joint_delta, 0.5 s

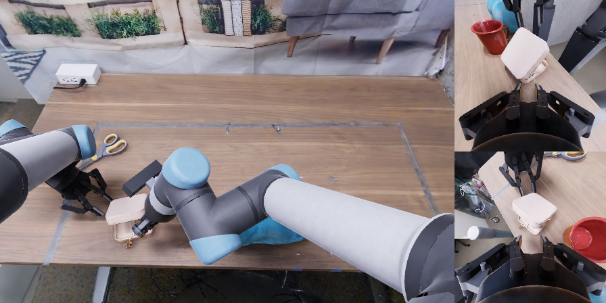R joints -149 -70 115 -150 -70 -20, 378 234 98, 2 42 -91, 80 -55 -23, 42. L joints -163 -58 101 -100 -121 141, 455 391 33, -31 -63 -71, -90 43 1, 30. Camera 91 47 795, 58 0 -81, 1 -100 0

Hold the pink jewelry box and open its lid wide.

R561499573299383552499 L550424626357450358474
